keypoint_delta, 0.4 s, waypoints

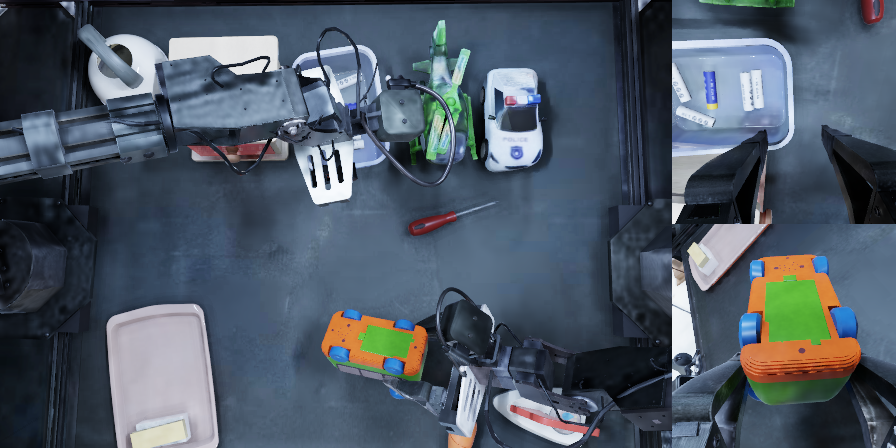R 58 658 -104, -82 57 4, 35 45 82, 60. L -23 628 156, 18 98 3, 15 0 -99, 43. Camera 749, -4 99 11, 100 4 0

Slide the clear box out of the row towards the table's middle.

R486463477494469526467464421 L506517502500500503502500495
